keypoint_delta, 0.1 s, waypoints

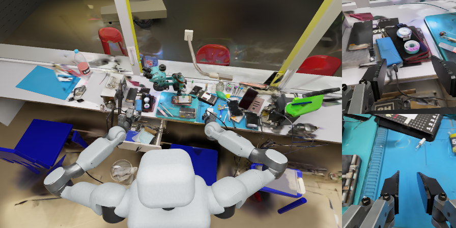R 249 1170 750, 8 64 76, 99 0 -10, 25. L -260 1104 729, 21 50 84, 97 -1 -24, 56. Camera 1215, -1 84 54, 100 2 0

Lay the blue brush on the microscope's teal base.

R538500495507501501516501494 L500499500505502498496501501
